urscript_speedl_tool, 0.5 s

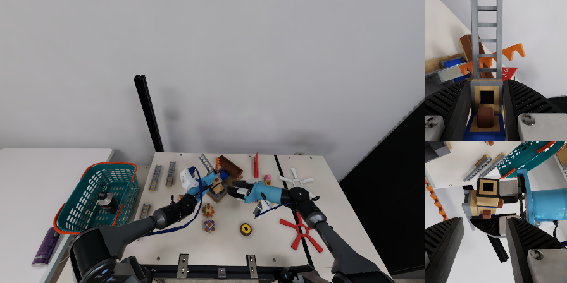R 100 634 366, -83 39 41, -55 -45 -70, 48. L 17 665 443, 40 39 83, 56 -82 11, 32. Camera 853, 2 71 70, 100 -3 0

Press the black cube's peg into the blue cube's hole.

speedl(in_tool([-0.001, 0.001, -0.001, 0.00, 0.00, -0.01]), a=5) # right
rq_move(128) # right
speedl(in_tool([-0.001, -0.001, -0.002, 0.03, 0.07, -0.08]), a=5) # left
rq_move(255) # left
